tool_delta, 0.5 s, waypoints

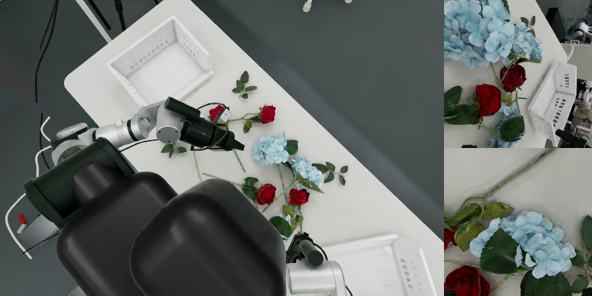R 240 860 -174, 10 99 7, -44 11 -89, 84. L 40 799 151, 80 55 -22, 54 -83 -14, 51. Camera 1056, 0 98 18, 100 0 0

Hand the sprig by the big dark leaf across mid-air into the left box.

R451590546490497541501 L451497563475496491499
